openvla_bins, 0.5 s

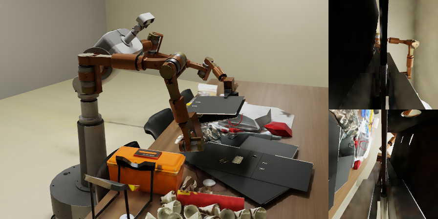R 172 63 1676, 34 -32 88, -29 -93 -22, 2. L 326 -60 1828, -35 32 -88, -10 -95 -31, 2. Base. Camera 902, 0 -94 -34

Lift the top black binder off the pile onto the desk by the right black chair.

128 128 128 128 128 128 0 130 128 127 128 129 129 0 128 128 128
